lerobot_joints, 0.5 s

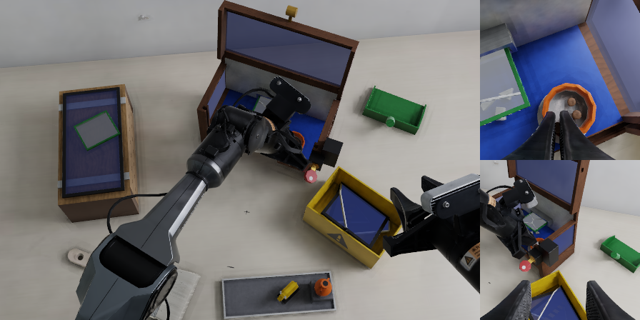R joints 15 45 -35 0 25 0, 262 -236 274, 85 22 -48, 24 -97 -1, 41. L joints -37 147 -131 -12 49 19, 467 -109 75, 33 -43 -84, -79 -61 0, 4. Camera 4 33 950, 44 -6 -89, -13 -99 0
{"right_j1.pos": 14.5, "right_j2.pos": 45.1, "right_j3.pos": -35.0, "right_j4.pos": 0.5, "right_j5.pos": 25.0, "right_j6.pos": -0.2, "right_grip.pos": 42, "left_j1.pos": -37.0, "left_j2.pos": 146.8, "left_j3.pos": -130.9, "left_j4.pos": -11.7, "left_j5.pos": 49.5, "left_j6.pos": 18.6, "left_grip.pos": 4}

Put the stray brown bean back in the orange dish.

{"right_j1.pos": 14.5, "right_j2.pos": 45.1, "right_j3.pos": -35.0, "right_j4.pos": 0.5, "right_j5.pos": 25.0, "right_j6.pos": -0.2, "right_grip.pos": 42, "left_j1.pos": -37.4, "left_j2.pos": 145.6, "left_j3.pos": -132.2, "left_j4.pos": -12.4, "left_j5.pos": 48.6, "left_j6.pos": 18.5, "left_grip.pos": 0}
